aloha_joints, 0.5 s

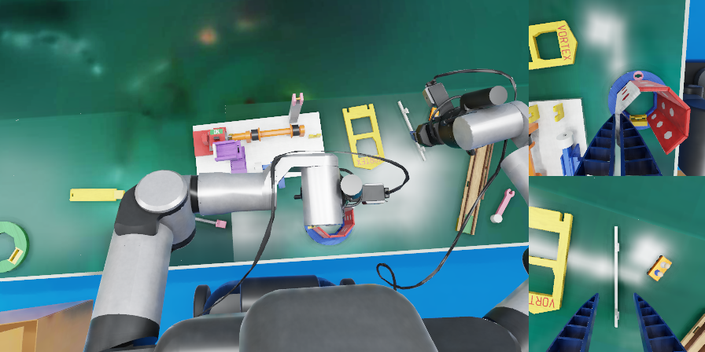R joints -40 -65 51 -71 -77 51 -95, 428 -400 63, 25 7 -96, 29 -96 1, 45. L joints -70 11 -74 -87 59 74 90, 262 -149 118, 0 -26 -97, -100 -2 1, 5. Camera 184 21 1071, 15 -1 -99, -6 -100 0
[-1.227, 0.192, -1.292, -1.517, 1.038, 1.286, 1.565, 0.05, -0.691, -1.133, 0.884, -1.236, -1.350, 0.892, -1.666, 0.44]

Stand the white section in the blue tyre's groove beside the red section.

[-1.243, 0.194, -1.337, -1.493, 1.054, 1.235, 1.557, 0.00, -0.691, -1.133, 0.884, -1.236, -1.350, 0.892, -1.666, 0.44]
